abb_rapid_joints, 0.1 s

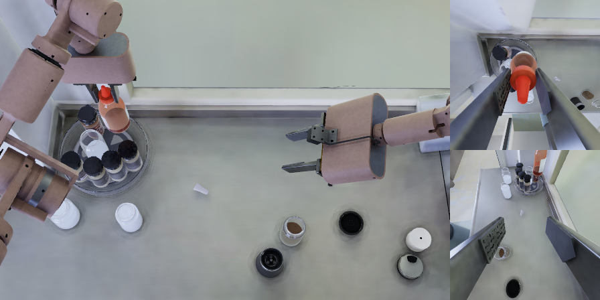R joints -17 54 19 -91 101 60 -36, 455 -115 264, 10 70 -70, 99 -14 1, 58. L joints -158 -99 125 -49 -32 111 -35, 586 257 241, -1 0 -100, 0 -100 0, 32. Camera 65 11 1230, 38 0 -93, 1 -100 0
T_ROB_R: MoveAbsJ [-16.7,53.5,18.9,-91.0,101.3,59.8,-35.5], vmax, fine, tool0;
T_ROB_R: g_MoveTo 58.0;
T_ROB_L: MoveAbsJ [-158.2,-99.2,124.8,-49.2,-31.5,111.4,-35.1], vmax, fine, tool0;
T_ROB_L: g_MoveTo 32.3;

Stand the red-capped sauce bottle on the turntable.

T_ROB_R: MoveAbsJ [-16.6,53.7,18.5,-91.2,100.8,59.8,-34.7], vmax, fine, tool0;
T_ROB_R: g_MoveTo 57.6;
T_ROB_L: MoveAbsJ [-156.4,-98.9,125.2,-50.5,-31.0,110.8,-35.1], vmax, fine, tool0;
T_ROB_L: g_MoveTo 0.0;
